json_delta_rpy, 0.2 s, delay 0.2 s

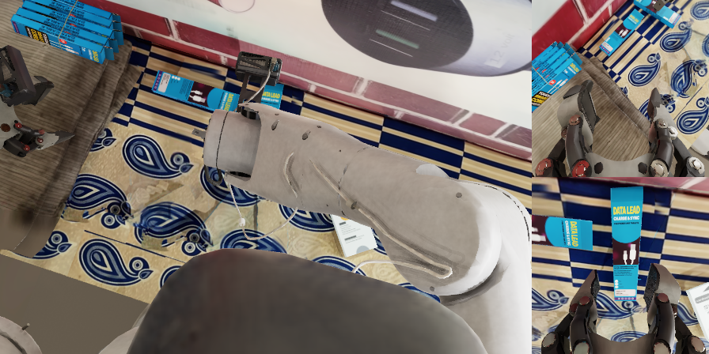R 412 108 53, 34 4 -94, 12 -99 0, 59. L 309 389 193, 51 -54 -66, -73 -68 0, 64. Camera 183 25 1013, 16 5 -99, 30 -95 0

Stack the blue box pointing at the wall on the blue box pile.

{"right": {"position": {"x": 1.8, "y": -1.2, "z": -13.6}}, "left": {"grip": 0.55}}
